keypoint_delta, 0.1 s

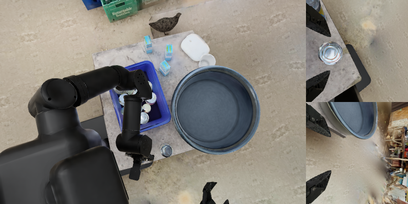R 363 908 -334, 68 59 42, 53 -1 -85, 95. L -72 1021 -204, -7 94 -34, -98 0 22, 95. Camera 1113, 1 99 12, 100 -1 0

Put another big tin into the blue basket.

R500500500498500504502500496 L501505500500501501500501502
